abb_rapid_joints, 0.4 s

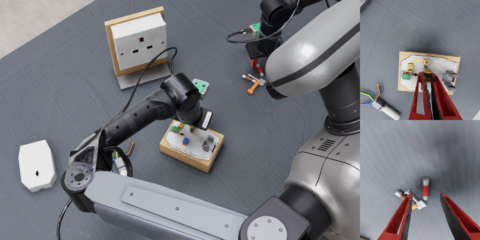R joints 21 132 -67 -19 -81 96, 398 -266 34, 0 0 -100, -46 -89 0, 42. L joints -28 154 -58 21 77 -31, 365 56 110, 8 -26 -96, -91 -41 4, 10. Camera -28 461 1132, 36 -33 -87, -68 -73 0
T_ROB_R: MoveAbsJ [21.0,132.4,-67.1,-19.5,-81.4,95.5], vmax, fine, tool0;
T_ROB_R: g_MoveTo 41.7;
T_ROB_L: MoveAbsJ [-28.2,153.9,-57.7,20.8,77.2,-31.0], vmax, fine, tool0;
T_ROB_L: g_MoveTo 9.6;

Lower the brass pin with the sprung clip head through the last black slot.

T_ROB_R: g_MoveTo 41.8;
T_ROB_L: MoveAbsJ [-26.5,154.1,-58.3,22.5,77.4,-30.4], vmax, fine, tool0;
T_ROB_L: g_MoveTo 0.0;
